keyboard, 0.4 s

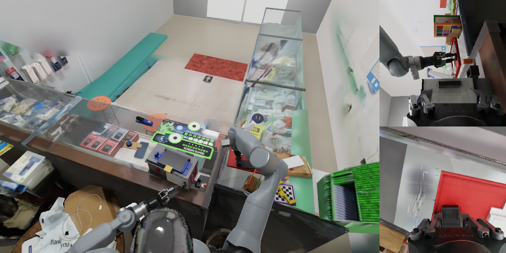R 327 1133 706, 23 97 -1, 6 0 100, 30. L -62 1048 485, 82 8 57, -7 100 -5, 67. Camera 1154, 0 74 67, 100 -1 0

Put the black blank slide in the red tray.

R> f1 s1 x20
